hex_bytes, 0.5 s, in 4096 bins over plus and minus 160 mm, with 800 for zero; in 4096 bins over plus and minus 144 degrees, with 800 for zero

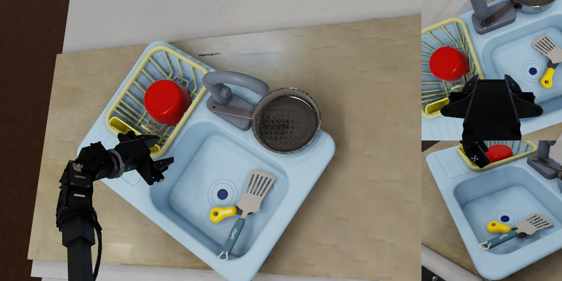R -307 671 177, 35 87 35, 56 10 -82, 41. Camera 799, -29 92 26, 95 31 0

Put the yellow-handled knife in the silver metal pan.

7E6B898AC7977A4889479
